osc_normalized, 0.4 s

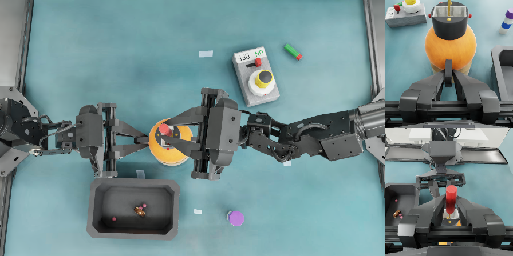R -35 66 197, 14 93 -35, 99 -11 11, 15. L -32 130 65, 6 -89 -44, -100 -6 -3, 10. Camera -151 35 781, 20 -2 -98, 0 -100 2

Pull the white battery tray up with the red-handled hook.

[0.000, 0.000, 0.095, -0.013, -0.005, 0.002, 1.00, -0.002, -0.001, 0.002, 0.003, -0.005, -0.008, 1.00]
